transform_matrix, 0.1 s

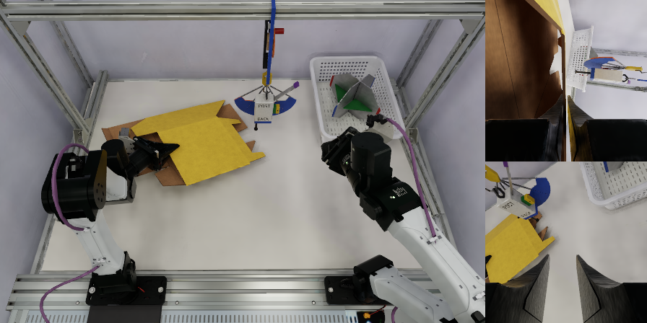R 293 -211 249, 91 7 -40, -15 -86 -49, 31. L 402 216 95, 81 -54 -23, 16 -18 97, 3. Camera -167 1 954, 51 1 -86, 0 -100 -1
right matrix: 0.379 -0.155 0.912 0.293 -0.508 -0.859 0.065 -0.211 0.773 -0.488 -0.404 0.249; gripper: 0.031
left matrix: 0.567 0.164 0.807 0.402 0.822 -0.175 -0.541 0.216 0.053 0.971 -0.234 0.095; gripper: 0.003

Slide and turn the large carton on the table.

right matrix: 0.346 -0.216 0.913 0.297 -0.616 -0.786 0.048 -0.185 0.707 -0.579 -0.405 0.235
left matrix: 0.254 0.160 0.954 0.415 0.965 -0.107 -0.239 0.222 0.064 0.981 -0.181 0.113; gripper: 0.000
